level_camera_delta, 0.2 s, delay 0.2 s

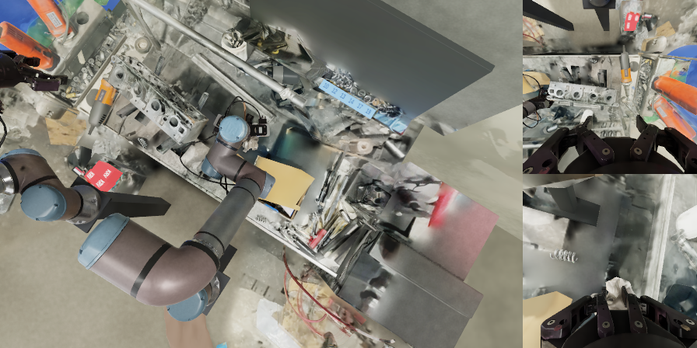R -67 1123 295, 6 98 21, 46 -22 86, 34. L -554 749 366, 28 86 42, -84 1 55, 88. Camera 1170, 0 99 12, 100 0 0

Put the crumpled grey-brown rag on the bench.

R500500500500500500543
